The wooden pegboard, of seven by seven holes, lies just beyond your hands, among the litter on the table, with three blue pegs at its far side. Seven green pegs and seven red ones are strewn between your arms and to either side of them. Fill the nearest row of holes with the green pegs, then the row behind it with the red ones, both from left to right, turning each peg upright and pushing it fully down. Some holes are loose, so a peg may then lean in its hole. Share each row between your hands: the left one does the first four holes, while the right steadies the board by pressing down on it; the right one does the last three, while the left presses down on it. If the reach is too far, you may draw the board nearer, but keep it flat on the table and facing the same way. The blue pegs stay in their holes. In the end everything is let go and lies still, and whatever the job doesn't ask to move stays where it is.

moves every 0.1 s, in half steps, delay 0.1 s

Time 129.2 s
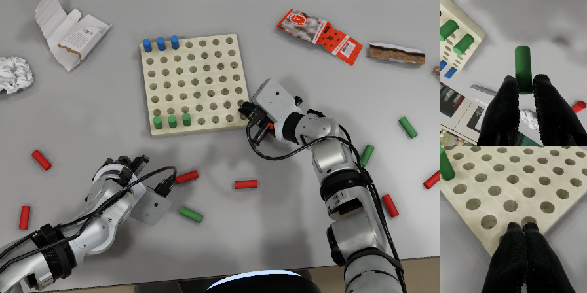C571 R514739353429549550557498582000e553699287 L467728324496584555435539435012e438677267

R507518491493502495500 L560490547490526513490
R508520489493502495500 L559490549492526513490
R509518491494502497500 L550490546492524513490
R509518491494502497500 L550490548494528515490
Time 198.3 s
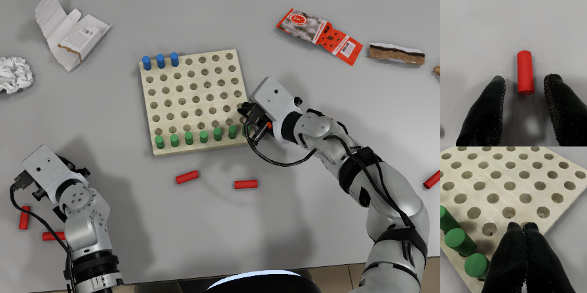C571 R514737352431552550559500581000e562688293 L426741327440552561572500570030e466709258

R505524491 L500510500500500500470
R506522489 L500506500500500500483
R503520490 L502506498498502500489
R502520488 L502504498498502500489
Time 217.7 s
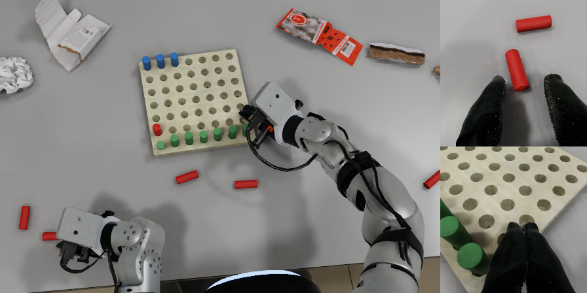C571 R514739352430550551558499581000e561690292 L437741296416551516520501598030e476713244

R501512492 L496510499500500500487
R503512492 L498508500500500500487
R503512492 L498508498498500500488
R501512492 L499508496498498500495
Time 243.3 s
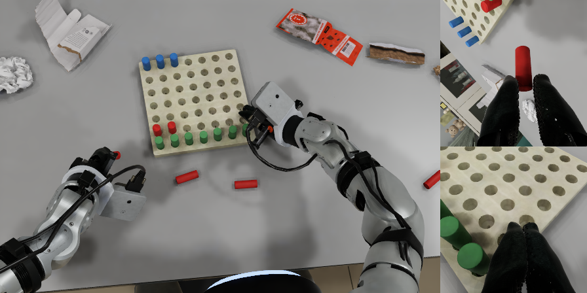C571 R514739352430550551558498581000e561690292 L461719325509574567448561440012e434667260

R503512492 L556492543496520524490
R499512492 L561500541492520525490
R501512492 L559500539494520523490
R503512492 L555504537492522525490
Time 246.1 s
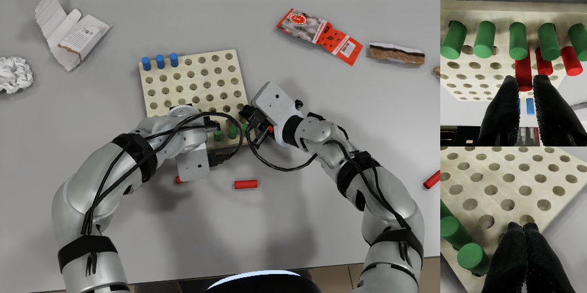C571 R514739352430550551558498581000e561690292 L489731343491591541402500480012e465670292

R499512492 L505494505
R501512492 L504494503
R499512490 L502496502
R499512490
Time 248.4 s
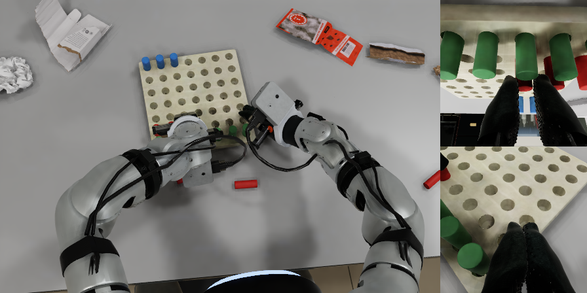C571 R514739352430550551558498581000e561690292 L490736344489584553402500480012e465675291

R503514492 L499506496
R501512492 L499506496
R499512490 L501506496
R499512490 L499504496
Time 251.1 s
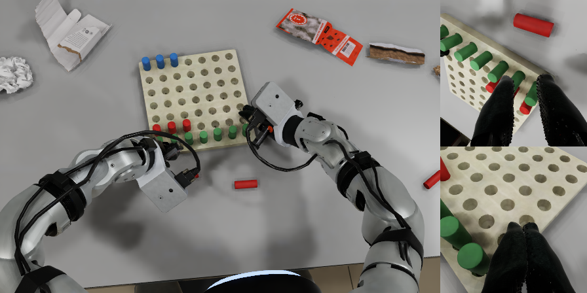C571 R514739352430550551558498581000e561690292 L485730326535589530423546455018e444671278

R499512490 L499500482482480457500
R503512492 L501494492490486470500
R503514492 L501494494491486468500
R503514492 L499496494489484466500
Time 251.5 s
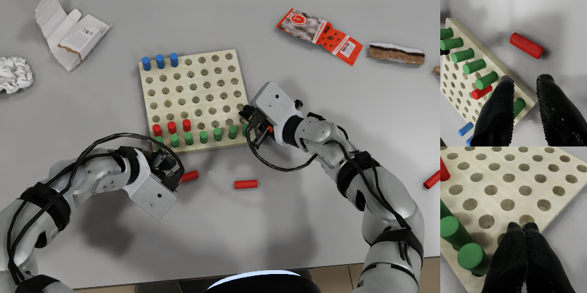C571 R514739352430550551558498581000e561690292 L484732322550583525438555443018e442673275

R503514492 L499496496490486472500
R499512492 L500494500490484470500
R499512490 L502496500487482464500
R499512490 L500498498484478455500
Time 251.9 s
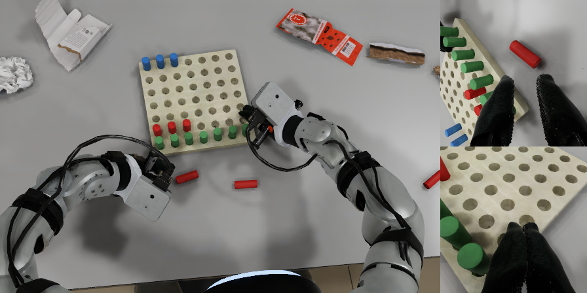C571 R514739352430550551558498581000e561690292 L484733320561575523453559435018e441676273

R501512492 L502494502487478454500
R503514492 L503492507487480454500
R503514492 L503492509489482454500
R499512492 L499488510458460455500
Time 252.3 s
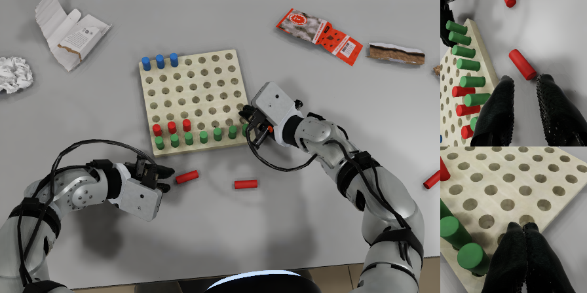C571 R514739352430550551558498581000e561690292 L485735319576560523475560424018e443682273

R499512490 L493488509425440459500
R499512490 L495484509399426459513
R501512492 L504492503391426458513
R503514492 L504496499424452470508
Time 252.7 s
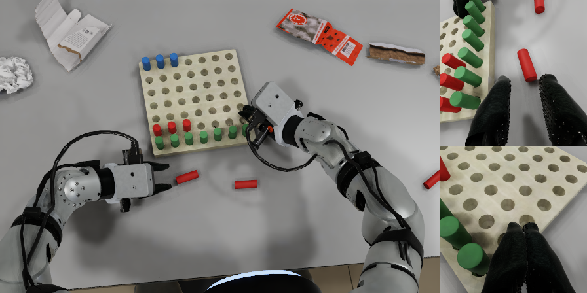C571 R514739352430550551558498581000e561690292 L484734321580554527515525404026e443684271

R503514492 L506494501462476482500
R501512490 L501492504493494493500e499506496
R499512490 L501490506
R501512492 L501492504
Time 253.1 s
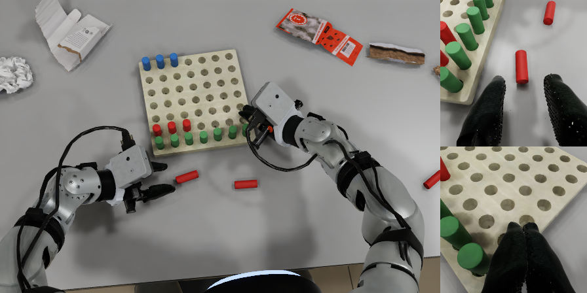C571 R514739352430550551558498581000e561690292 L484735320581552527532499405030e442683270

R503514492 L499492504
R503514492 L500496502
R501512492 L500496502
R499512490 L500496502
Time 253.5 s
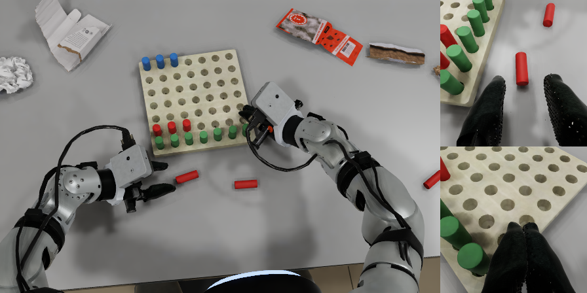C571 R514739352430550551558498581000e561690292 L484734321581552527532499405030e442684270

R499512490
R503514492
R503514492
R503514492
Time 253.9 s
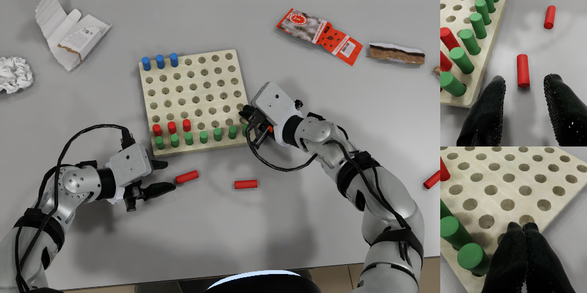C571 R514739352430550551558498581000e561690292 L484733321581552527532499405030e442684270

R501512492
R499512490 L508514501
R499512490 L516524502
R501512492 L519534505
R503514492 L518536505
R503514492 L514534504
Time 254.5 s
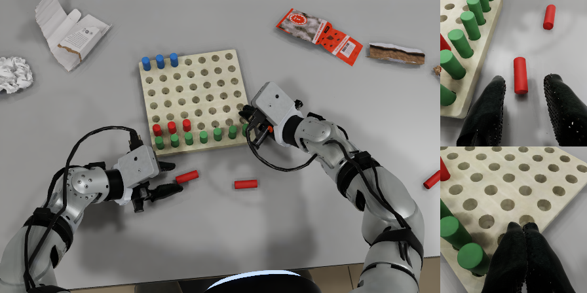C571 R514739352430550551558498581000e561690292 L487737321582551526531498405030e445686271

R501512492 L508530503
R499512490 L502524500
R499512490 L498520498
R501512492 L498512498500502502470
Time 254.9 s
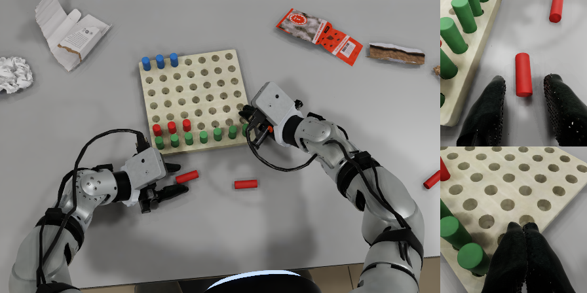C571 R514739352430550551558498581000e561690292 L489741322581551527532499405030e448690272

R503514492 L500510498498502502470
R503514492 L501506496498502502483
R503512492 L500506498498500502489
R499512490 L501504496498502502489
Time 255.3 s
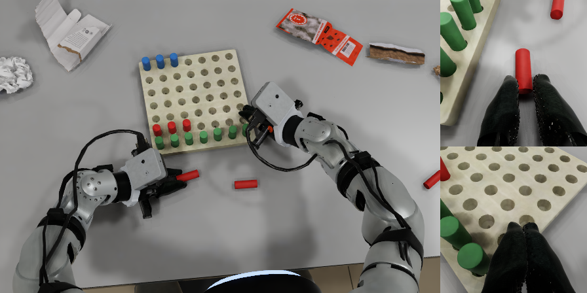C571 R514739352430550551558498581000e561690292 L489742322582551527532499405012e448690273

R499512492 L498504498498500502489
R503514492 L498490498
R503514492 L500476498
R501512492 L503452496
R499512492 L510430501
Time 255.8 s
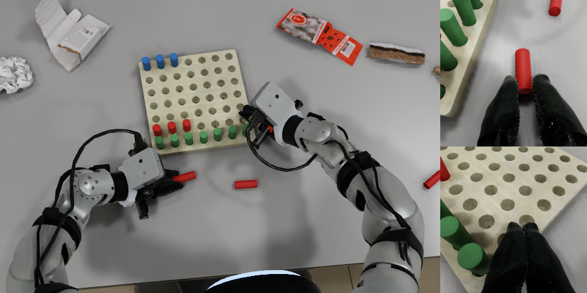C571 R514739352430550551558498581000e561690292 L487740321580554526532498405012e447688272

R499512490 L510446499
R499512490 L514472500
R501512492 L512490502
R503514492 L505492505
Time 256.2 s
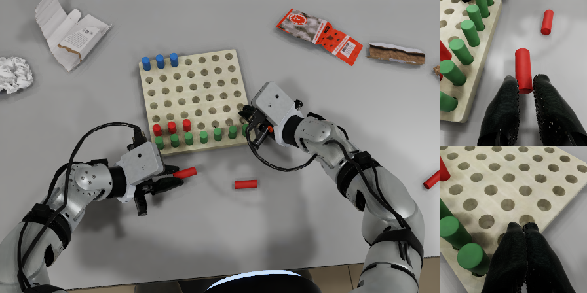C571 R514739352430550551558498581000e561690292 L488734321581554525531498405012e443683271

R503514492 L505490505
R499512492 L505490505
R499512490 L505492505
R499512490 L501494504
R501512492 L501494504
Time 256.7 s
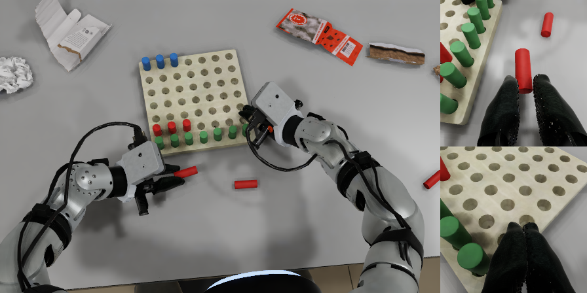C571 R514739352430550551558498581000e561690292 L489733321581553526531498405012e443683271

R503514492
R503514492
R501512492
R499512490
R499512490 L500502500538524514490
R503514492 L500500500577548526490
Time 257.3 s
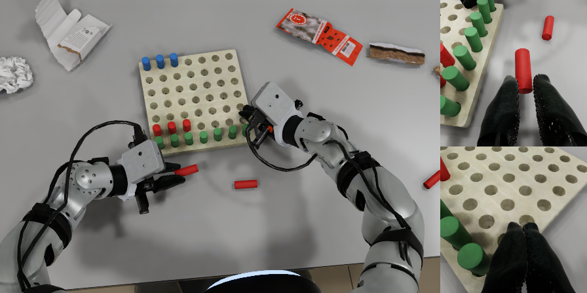C571 R514739352430550551558498581000e561690292 L489732322581552526531501405012e443683272

R503514492 L499504496604568538490
R503514492 L500508488607572540490
R501512492 L501502492573558541490
R499512490 L502492498540542542490
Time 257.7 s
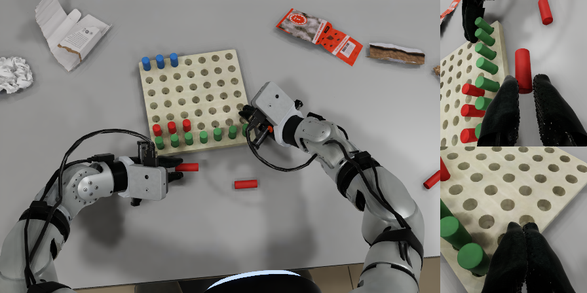C571 R514739352430550551558498581000e561690292 L489731323581552528493555417012e445684273

R499512490 L504484513522528542490
R501512492 L506486515516522541490
R503514492 L506490517516522541490
R503514492 L503490519516520541490
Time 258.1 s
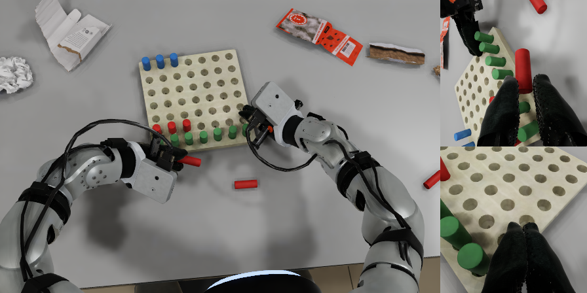C571 R514739352430550551558498581000e561690292 L491727326572565524465564432012e445678277

R499512490 L505490521516520541490
R499512490 L507490523516520541490
R501512492 L506492525516518541490
R503514492 L504494527516518543490
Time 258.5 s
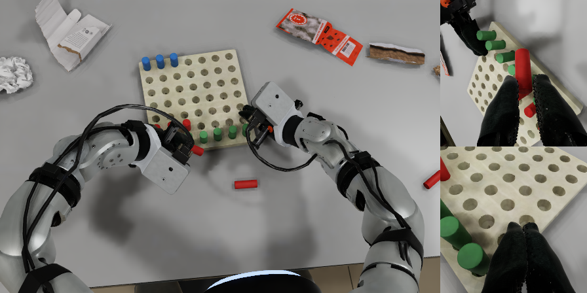C571 R514739352430550551558498581000e561690292 L492724330558578524443560444012e447673281

R503514492 L502494527518518543490
R501512492 L502494527518518543490e527490524
R499512490 L502496529516516543490e531492523
R499512490 L505494533518516543490
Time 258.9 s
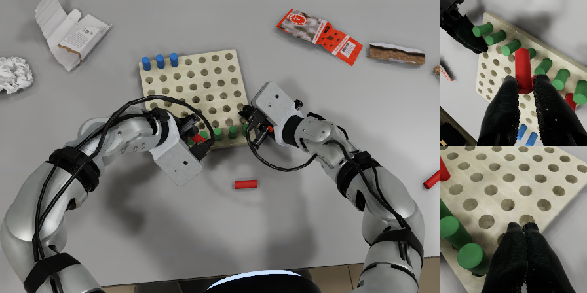C571 R514739352430550551558498581000e561690292 L494722334542587526424549458012e451670285

R503512492 L503494537518514545490
R503514492 L497500536517512547490
R503514492 L495508532515512547490
R503512492 L493514531515510547490
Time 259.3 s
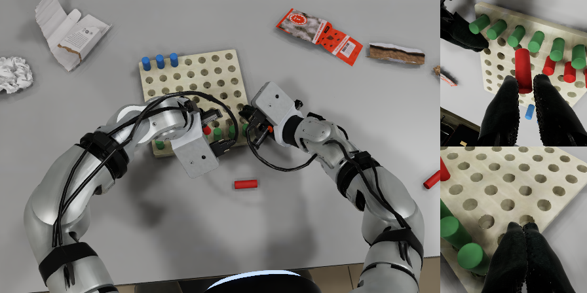C571 R514739352430550551558498581000e561690292 L497721339523592531410532471012e459668290

R499512492 L490520529513508548490
R501512490 L488522525513508548490
R503514492 L483522520512504542490
R501512492 L482520515511502534490
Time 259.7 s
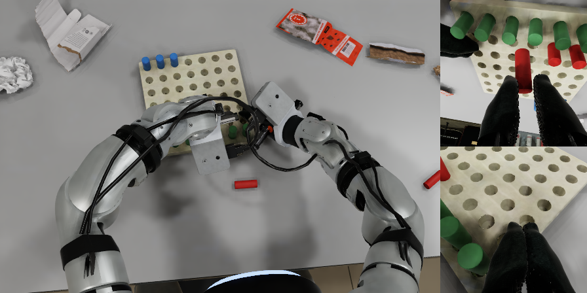C571 R514739352430550551558498581000e561690292 L499725342503593536403511480012e467668293

R503514492 L484512512509500522490
R499512490 L486512510506500513490
R501512492 L487514508503498507490
R501512492 L489514506
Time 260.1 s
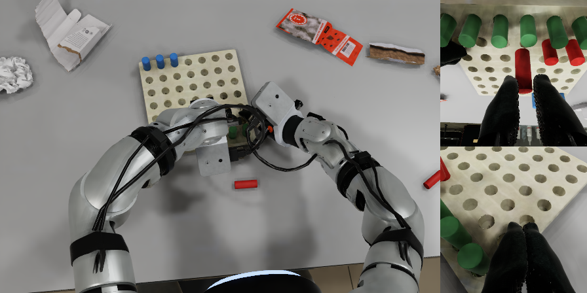C571 R514739352430550551558498581000e561690292 L498728343493592539402501481012e471669293

R503514492 L491512505
R503514492 L493512505
R503514492 L493512505
R499512490 L491510505
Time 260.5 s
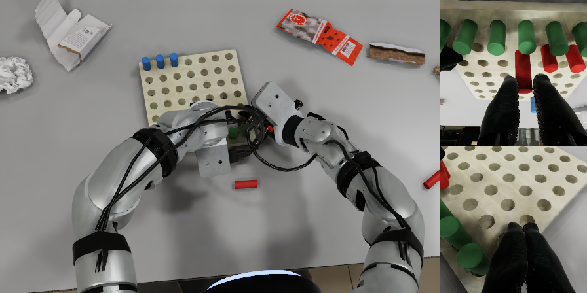C571 R514739352430550551558498581000e561690292 L497730343493592539402501480012e472670293

R499512490 L491506505
R501512492 L491504505
R503514492 L493502505
R503514492 L493502505
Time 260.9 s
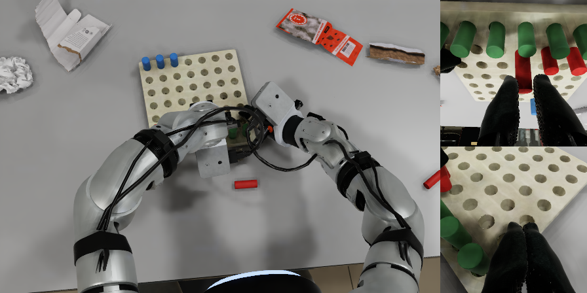C571 R514739352430550551558498582000e561690292 L497731343493592539402501480012e472671293

R501512492 L491502503
R499512492 L493500503
R499512490 L496500501
R501512492
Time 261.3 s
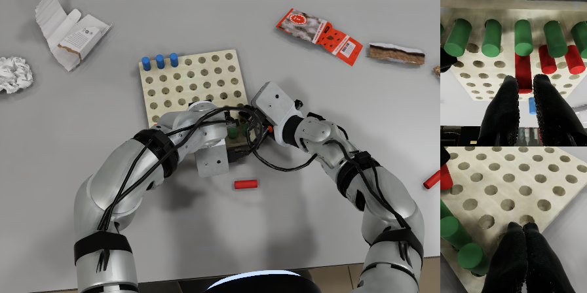C571 R514739352430550551558498582000e561690292 L496731344491591540402499480012e472671293

R501512492
R503514492
R501514492 L500506500
R501512492 L498512500
R499512490 L498514502
R499512490 L498510502
R503514492 L500508502
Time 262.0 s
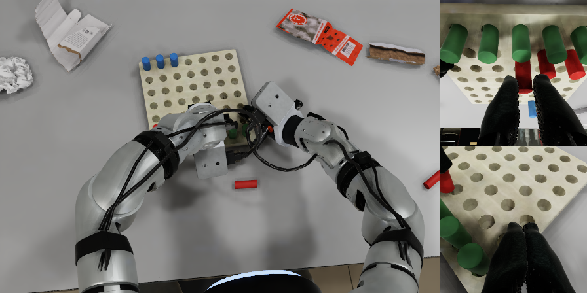C571 R514739352430550551558498582000e561690292 L496732344491591540402499480012e472672293

R503514492 L500508502
R503512492 L500506502
R501512490 L500506502
R501512492 L500506502
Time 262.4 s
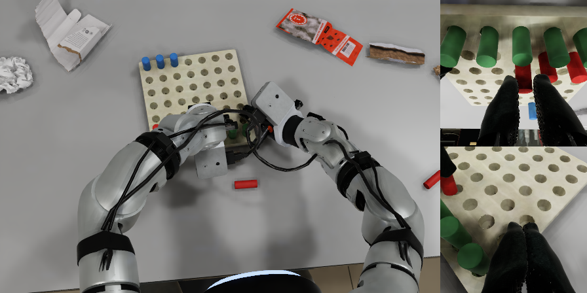C571 R514739352430550551558498582000e561690292 L496733344491591540402499480012e473673293

R503514492 L500508502
R503514492 L500512500506500503490
R501512492 L500514498512500504490
R501512490 L501518494518502505490
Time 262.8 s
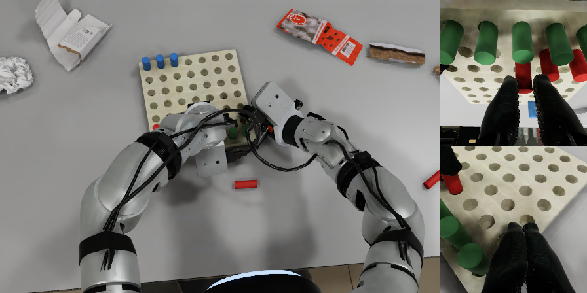C571 R514739352430550551558498582000e561690292 L496734345490590543402499479012e473673293

R501512492 L503512494522502503490
R503514492 L503508496516502502490
R503514492 L504502499508500501490
R501512492
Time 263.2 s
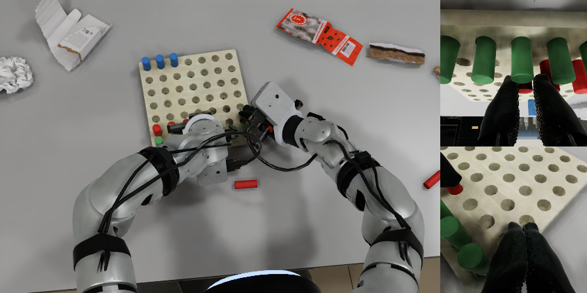C571 R514739352430550551558498582000e561690292 L496736345489585552402500480012e471676292

R499512490 L502502498
R501512492 L502502498
R503514492 L503504496
R503514492 L503502496
R501512492 L503502496
R499512490
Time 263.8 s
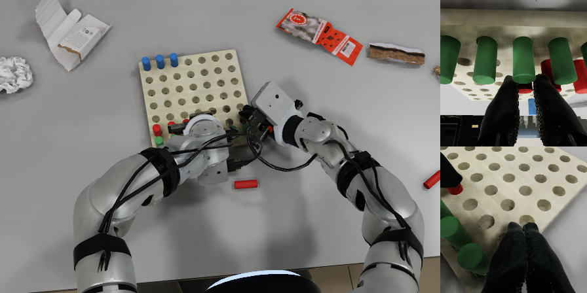C571 R514739352430550551558498582000e561690292 L496736345489585552402500479012e471676292

R501500490 L500500498500502500514
R501486492 L500498500500502500506
R501472492 L498490500
R500458498 L495478505
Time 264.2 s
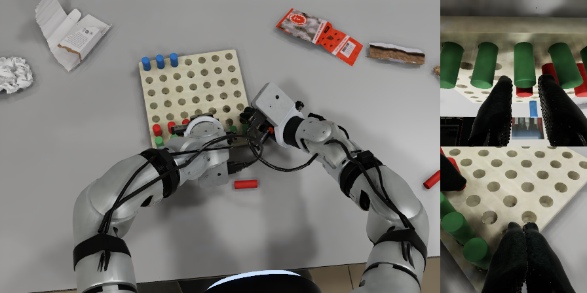C571 R515739350431554549557499582000e563689292 L496737344489585551402500480019e470676292

R496446501 L499464506
R491438505505496507500 L501456506
R494438487505492509500 L495458505503496496500
R498438473505490509500 L489462506503494494500
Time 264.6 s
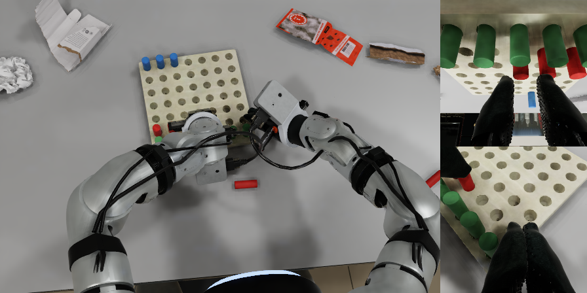C571 R517734348432556547556499583000e568685292 L495732344489585552402499481018e468674292

R501446456505486509530 L476470511508492489500
R500460445504482511530 L465476517510490487500
R503472440504478511522 L457482520513488482483
R503478442507474509500 L457488520513488480483
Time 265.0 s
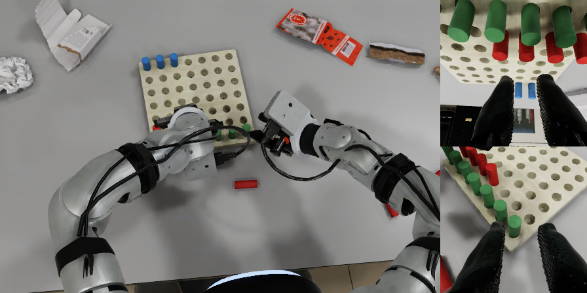C571 R519730340427556541549501587028e575681288 L490729345490584553403504475013e463672291

R500484445509470507500 L455490520516484474494
R501488450509468507500 L459492518519484470500
R500492458507468507500 L461492518519482464500
R503492466507468505500 L465490519520480462500
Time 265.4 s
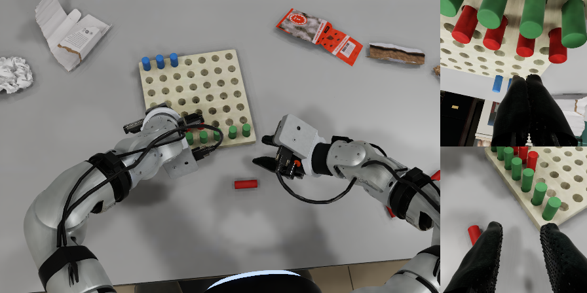C571 R520730329420554527534502594030e579680285 L481730347497582558408520467000e456673287

R502494476507468505500 L473490518518480458500
R505496481508468503500 L478490515515480456500
R501494492506480503500 L488488512511488469500
R501494492506480503500 L488488512509488469500
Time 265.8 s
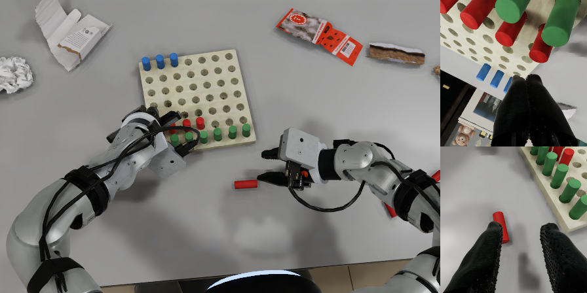C571 R521732323416553512515502599030e579681284 L476731348508577564418542460000e450677282

R499494494504480503500 L486490512507488465500
R498490498505484505500 L484492510506488471500
R498490500506486503500 L488492510505488468500
R496490499506484503500 L491494509504488462500
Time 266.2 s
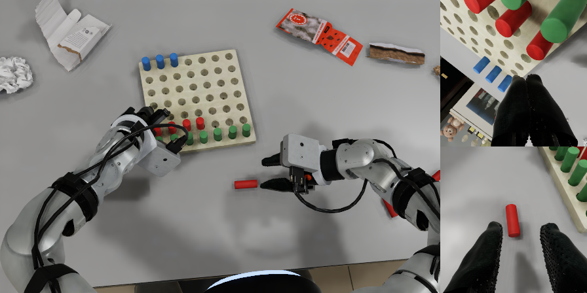C571 R522733320416554502505503600030e578682285 L475731348517573566429556457000e448679280

R496494499506484503500 L491498509501486454500
R496492501506486503500 L493496509499486451500
R495492503505490505500 L498494512495488451500
R493492505505492505500 L502494510493490450500
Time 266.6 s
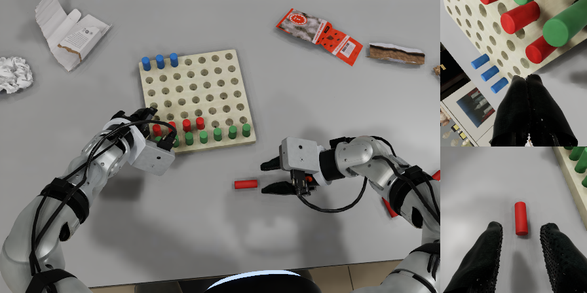C571 R522734318416554495496503600030e577683286 L474733348531568567448570452000e447681278

R493488509505496505500 L501492510479464436500
R497488510506498503500 L497490508463436420500
R496486512506500503500 L497486510453418408500
R496486512505500505500 L501484510449412406500
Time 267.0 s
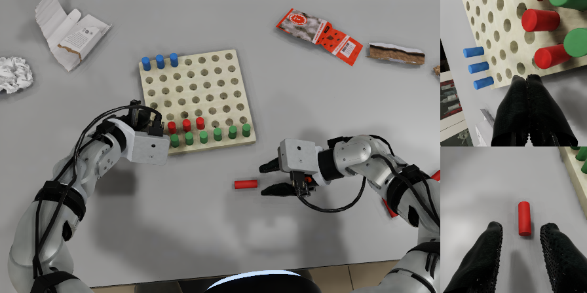C571 R521735318416554492493503600030e576683286 L473734348539565565490573433000e449684277

R496486512505500505500 L503484509449414406500
R497488510505500505500 L501486506447414405500
R495490507 L501488506447414405500
R497492506 L501488504448414403500e520520503
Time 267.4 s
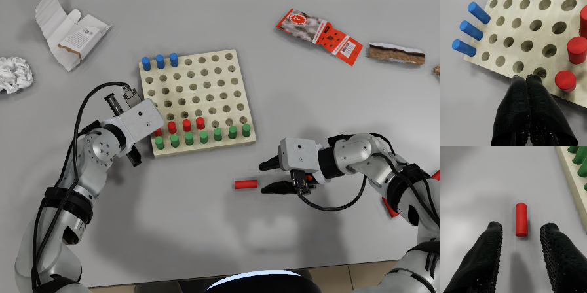C571 R521734318416553493492501600030e576683287 L473733349540564566559537429000e450688276

R499496504 L502490502465444436500e514516500
L497488504485472467500
L493488505497492493500
L499492504
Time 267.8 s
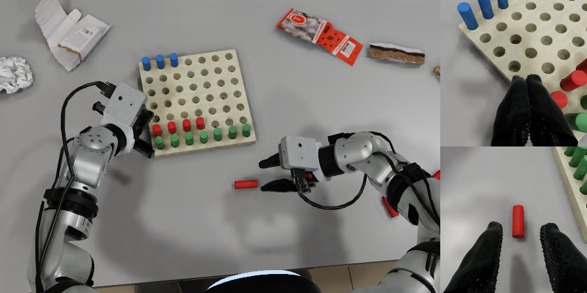C571 R521733319415553493492500600030e576683287 L473733349540563567585500448000e452690276

L502494502
L504492503
L502492502
L502492502
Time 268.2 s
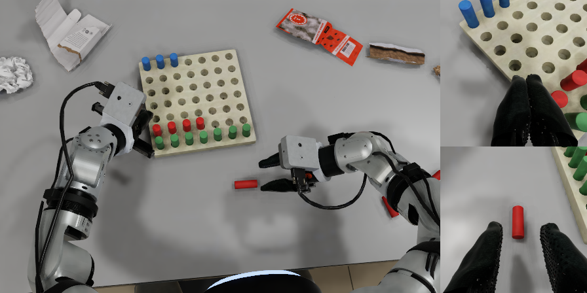C571 R521733319415553493492500600030e576683287 L473733349540563566586499449000e452690276

L502494502
L500496502
hold
hold
